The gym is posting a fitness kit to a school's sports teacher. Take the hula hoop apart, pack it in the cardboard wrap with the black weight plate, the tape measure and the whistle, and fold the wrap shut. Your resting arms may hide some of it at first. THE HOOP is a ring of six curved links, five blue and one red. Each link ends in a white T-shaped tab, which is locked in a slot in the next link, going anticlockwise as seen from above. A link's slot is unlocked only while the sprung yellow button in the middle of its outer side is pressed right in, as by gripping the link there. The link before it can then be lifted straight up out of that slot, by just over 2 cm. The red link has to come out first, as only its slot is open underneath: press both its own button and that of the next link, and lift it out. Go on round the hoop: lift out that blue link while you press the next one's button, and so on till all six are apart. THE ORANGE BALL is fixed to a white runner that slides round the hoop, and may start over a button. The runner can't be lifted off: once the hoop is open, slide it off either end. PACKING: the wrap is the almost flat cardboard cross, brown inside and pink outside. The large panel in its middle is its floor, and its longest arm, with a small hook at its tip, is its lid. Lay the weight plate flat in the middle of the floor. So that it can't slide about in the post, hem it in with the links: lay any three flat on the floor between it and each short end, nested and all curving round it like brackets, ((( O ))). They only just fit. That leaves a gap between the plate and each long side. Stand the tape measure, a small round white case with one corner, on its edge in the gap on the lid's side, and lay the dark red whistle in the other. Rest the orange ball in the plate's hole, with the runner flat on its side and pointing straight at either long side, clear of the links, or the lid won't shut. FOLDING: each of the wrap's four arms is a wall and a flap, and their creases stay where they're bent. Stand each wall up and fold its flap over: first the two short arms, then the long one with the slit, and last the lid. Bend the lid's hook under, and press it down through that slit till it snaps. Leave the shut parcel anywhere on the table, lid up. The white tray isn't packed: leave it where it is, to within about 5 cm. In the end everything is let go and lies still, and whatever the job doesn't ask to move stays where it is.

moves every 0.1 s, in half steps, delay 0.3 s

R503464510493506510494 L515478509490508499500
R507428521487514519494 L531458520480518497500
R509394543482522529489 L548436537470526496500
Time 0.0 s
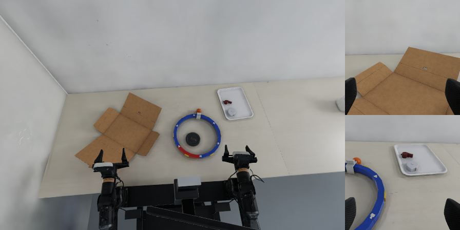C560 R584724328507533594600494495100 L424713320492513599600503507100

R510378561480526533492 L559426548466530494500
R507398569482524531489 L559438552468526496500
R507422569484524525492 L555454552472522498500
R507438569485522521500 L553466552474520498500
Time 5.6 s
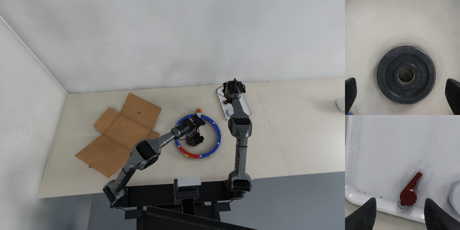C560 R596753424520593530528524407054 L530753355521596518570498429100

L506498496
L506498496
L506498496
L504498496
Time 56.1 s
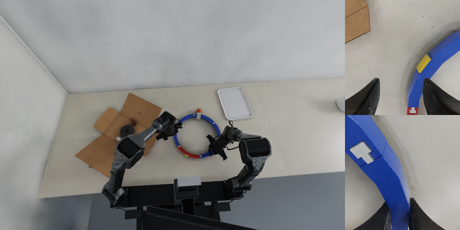C560 R556764329472595485551501414018 L495750351502600502582497557048

R423492507504552502490 L504510494
R445490510504542502490 L502510498
R453490513504538500490 L502510498
R459490515504534500490 L502508498
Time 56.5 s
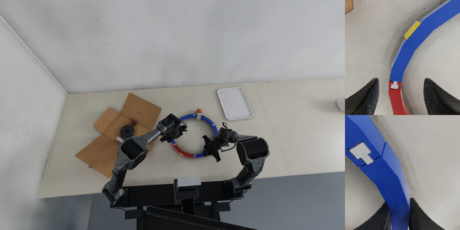C560 R547764328470594487537499407018 L501751347502600502584497553050

R461490517506534500490 L502504498
R464490522506532502490
R474490522506526502490
R478492523506524502490
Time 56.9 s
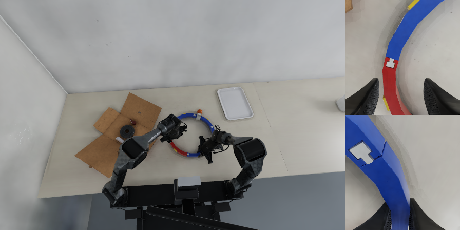C560 R539764327469595491522498403018 L501752347501600502584498554050

R480494523506522502490
R480496523506520502490
R480498523506520502490
R482498523506520502490
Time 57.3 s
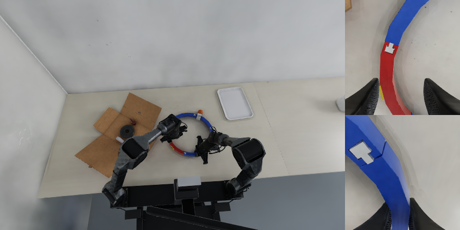C560 R534764328469595494514498401018 L501752347501600501585499553050

R485498521504520500490
R491498519504516500490
R497498518504514500490
R501498516504510500490
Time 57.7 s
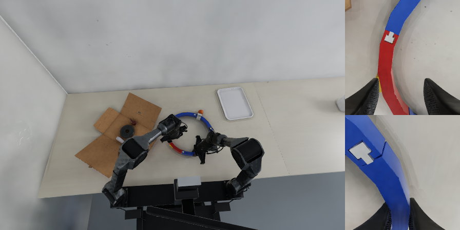C560 R531764329468595496508499400018 L501752347501600501585499553050

R501498516504510500490
R501498516504510500490
R501498516504510500490
R501498514504510500490
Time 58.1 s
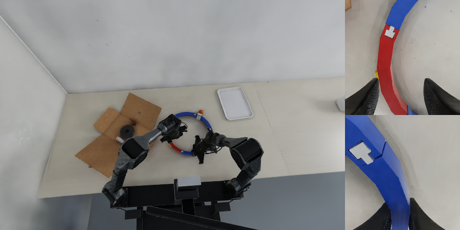C560 R530764329468595497506499400018 L501752347501600501585499553050

R501498512504508500490
R503498510502506500490
R504498506
R502498504
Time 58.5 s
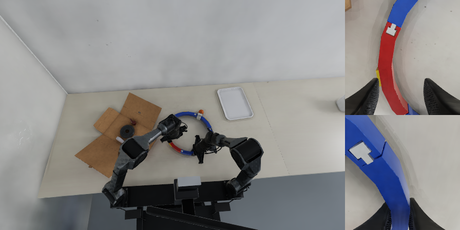C560 R530764330468595498504500400018 L501752347501600501585499553050

hold
hold
hold
hold
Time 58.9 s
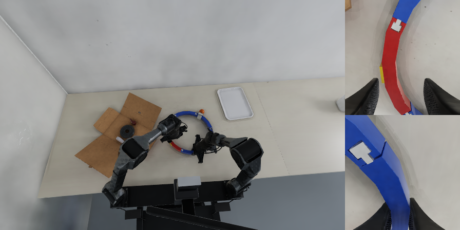C560 R530764331468595500502500400018 L501752347501600501585499553050

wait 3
L492512497
L486522495
L486540495
L490550499
L494556504500498498500
L496562504
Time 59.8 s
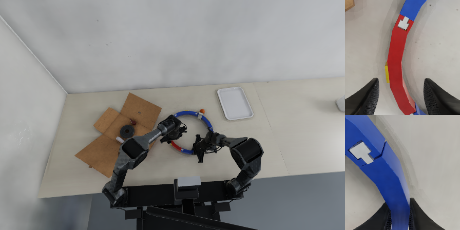C560 R530764331468595500501500400018 L500753346500600500585500553050

L496544504
L496524502
L496508502500500498460
L496504502500500498460
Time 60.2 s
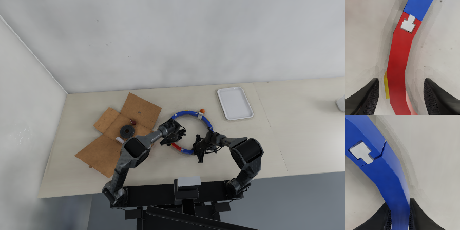C560 R530764331468595500501500400018 L500761345500600500585500553050

L496504502500500498465
L498504502502498498482
L496504500500500500483
L496504500500500500483
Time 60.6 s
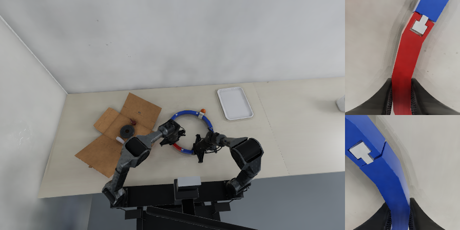C560 R530764331468595500501500400018 L499764346500600500584500554019

L498490498
L498478498
L498466498
L500456498
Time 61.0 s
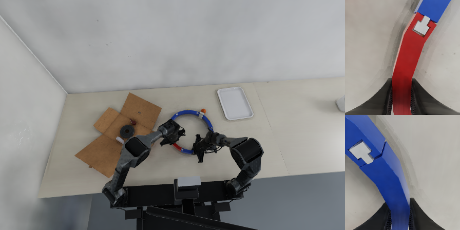C560 R530764331468595500501500400018 L499764346500600501584499554018

L500444498
L500436500
L500448500
L500464500
L502476502
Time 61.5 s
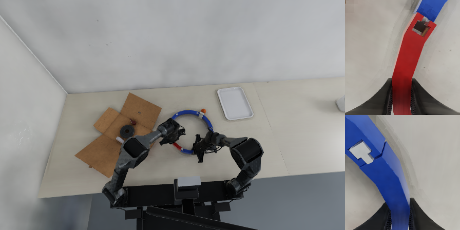C560 R530764331468595500501500400018 L499759346501600501584499554018

L504480504
L506480504
L506480506
L506482506
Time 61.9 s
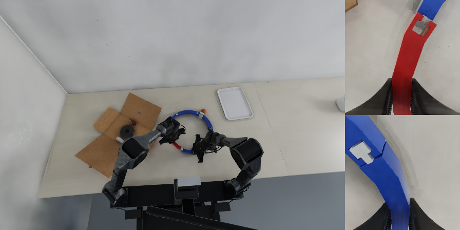C560 R530764331468595500501500400018 L499756345500600500584500554018

L504488504
L502494500
hold
hold
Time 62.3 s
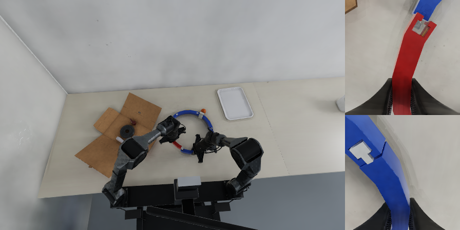C560 R530764331468595500501500400018 L499754346500600501584499554018

hold
R502502498500500500523 L482490523502508498490
R502500498500500500523 L467478546506518496490
R502502498500500500517 L464474552506520494490
R500500498 L454472555508522497490
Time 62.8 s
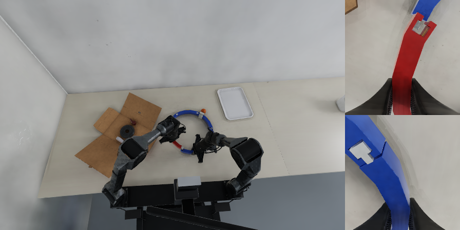C560 R530764331468595500501500400020 L499754346501600501585499553018

L448474555508524497490
L442474556508528499490
L459482541506520498490
R500478498 L453486537506520500490
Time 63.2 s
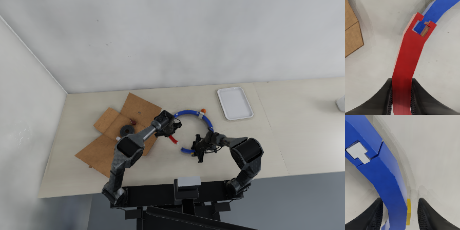C560 R530764331468595500501501400039 L493750354503600504590495544018

R500456498 L443488538504522502490
R500438500 L433488544504528502490
R500452500 L448492534504520502490
R508464507500490498500 L444492530504520502490
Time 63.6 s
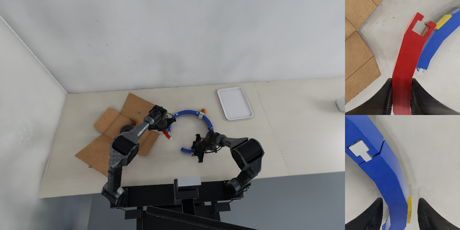C560 R530762332467595501501502400039 L484747362505600507594493533018

R515472513504482496500 L438492532504522502490
R519470517506474494500 L427492535504528504490
R513476513504478494500 L444494528504520502490
R515484513504476494500 L444490526504520502490
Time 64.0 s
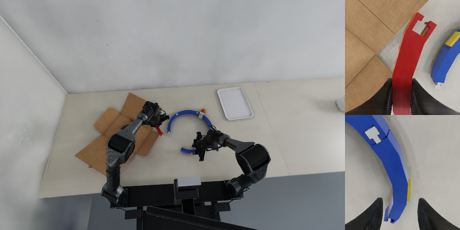C560 R531755332468595501502502400039 L474745368504600508598494521018

R519490515504472494500 L436488528506522502490
R523494520507468492500 L428484531506528504490
R517496515504474494500 L444488524506520502490
R519500513502474494500 L442486522506520502490
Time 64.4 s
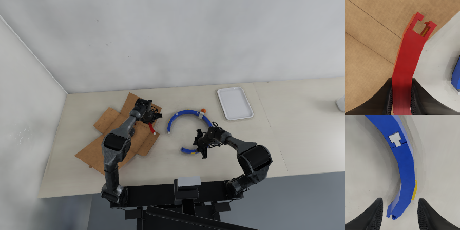C560 R533752335470595500514505401039 L463744372504600509599495509018

R523504514501472492500 L434484522506522504490
R527504516501468492500 L426480523508528505490
R521504511501474492500 L442484520506520502490
R523504512501474492500 L441488514504520504490
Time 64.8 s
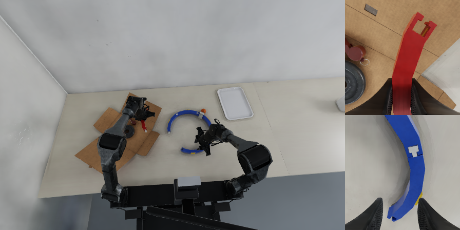C560 R536751338471596500527508404039 L452742376503599511600497497018

R525504512501472492500 L433490511504522504490
R531504516501468492500 L423492511504528506490
R523504512498474494500 L441494510502520504490
R525502512498474494505 L442502502500520504490
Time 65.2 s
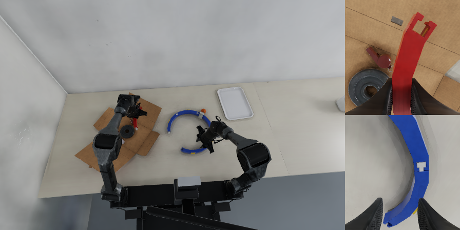C560 R540751340475597498541509409039 L441740379503599513599499485018

R529502512499472492505 L434514495496520504490
R535502516501468490500 L424522491494526506490
R527504512499476492500 L443522490494518504490
R529504512499472492500 L447534482488516501490
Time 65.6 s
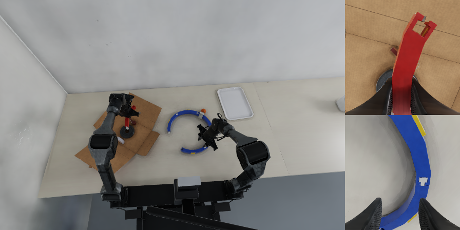C560 R543752342477597496553509416043 L430739381501599513596503472018

R535504512497468492500 L442546476484518501490
R539502515499466492500 L442552472484520501490
R549502517497462492500 L450558472486516499490
R557502520497456490500 L462562475486514497490
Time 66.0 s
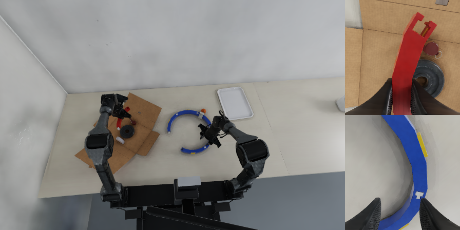C560 R548752344481598494565508424044 L419740380500599511592504462018

R557502518495456490500 L479570483490510497490
R551500514495460492500 L493572491494504498490
R534500506494474494500 L500574498
R518502501496486496500 L502574500
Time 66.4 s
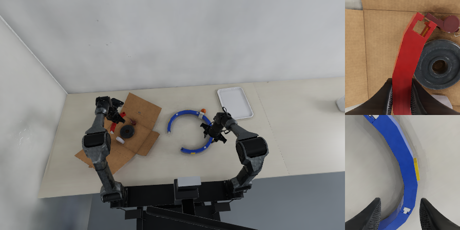C560 R555752348486599491579506439044 L410747375500600503588501453018

R508502501496494496500 L510566497
R506502500 L517556493498500498490
R506502500 L517538493
R504502500 L512526495
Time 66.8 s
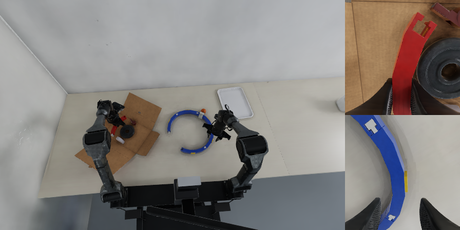C560 R560752349489599489586504450044 L409755375501600502588500452018

L510520497
L510518499
L506516498498500498514
L504516498498498498510
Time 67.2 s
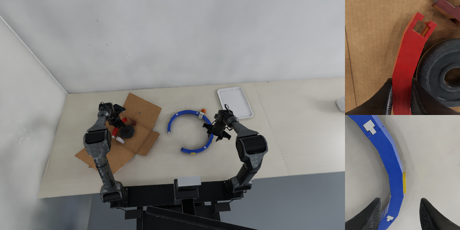C560 R561752349490599488587502451044 L410760374501600502588500452018

L504514498498500498507
L504512498
L504494498
L502478498
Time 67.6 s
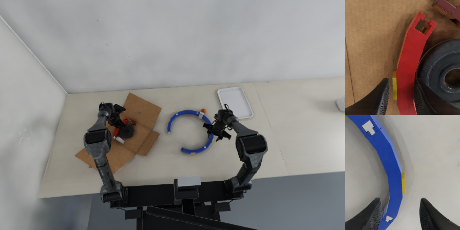C560 R561752349491599487587502451044 L410761374501600501588500452028

L502462498
L502454500
L502456500
L502468500
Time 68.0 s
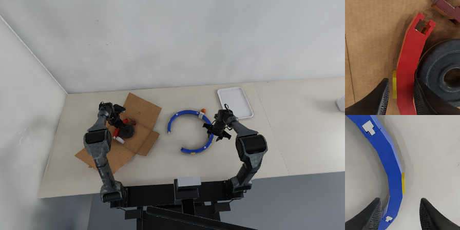C560 R561752349491599487587502451044 L410760374501600501588500452028

L502476498
L502478498
L502478498
L502478500
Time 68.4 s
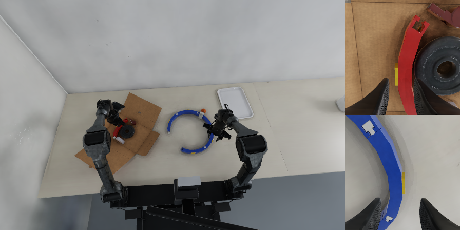C560 R561752349491599487587502451044 L410754374501600502588500452028

L502478500
L502478500
L502484498
L502490498
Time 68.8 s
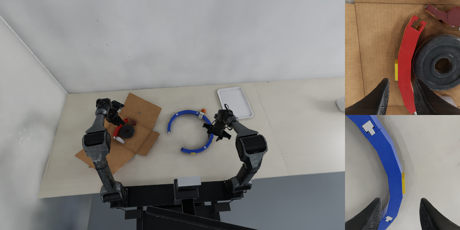C560 R561752349491599487587502451044 L410750374501600501588500452028

L502496500
hold
hold
R496508504500496500500 L532498506502488500500
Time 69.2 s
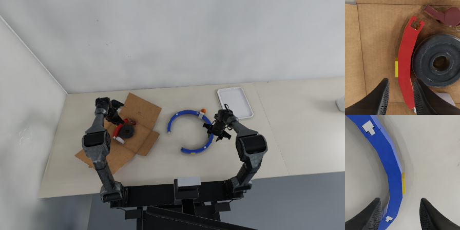C560 R561752349491599487587502451044 L410748374501600501588500452028

R491518507500492502500 L559498510502478500500
R491518507500492502500 L563500510502478502500
R491524509502492500500 L569502511502476502505
R493530510504494500500 L574504509502474504505
R493536512506496502500 L582504510502470504500
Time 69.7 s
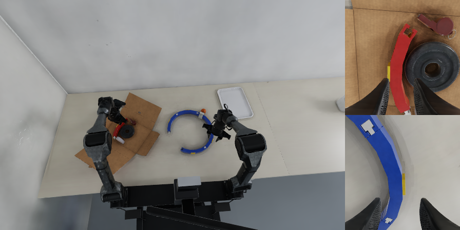C560 R561754349491599485588501452044 L416748375501600502591499458028

R497526508 L556504508502478504500
R498528502 L556504506502478504500
R498532500 L562508502502476504500
R496540498 L574508501502470504500
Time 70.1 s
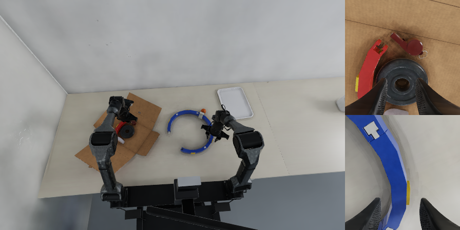C560 R560757350492599485589501455044 L427748376501600502595500470032

R496530498 L556510500502480504500
R496516500 L556510498502478504506
R496508500 L563512494502476504506
R496506498 L575512493504470504500
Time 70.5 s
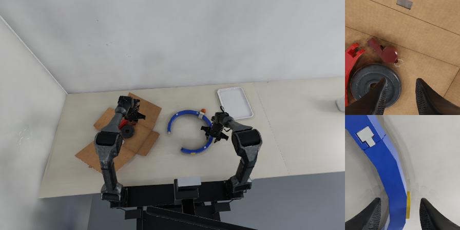C560 R560763350492599486590501456044 L440747376499600504599501484032

R496504498 L556510496504480502500
R496504498500500502460 L557510492504478502500
R496504498500500500460 L563510490504476502500
R498502498500500500471 L573510487506470502500
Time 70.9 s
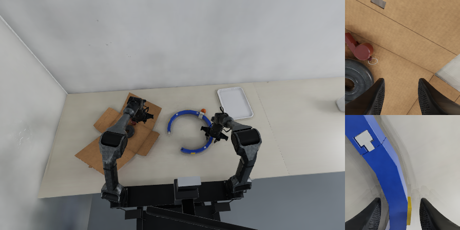C560 R560764350492599486590501456044 L451747375498600505600502498038

R500502500500502500483 L583510482506470502506
R500502500500500500483 L582510480506470502506
R500502500500500500483 L580510477506468500500
L551510485506478502500
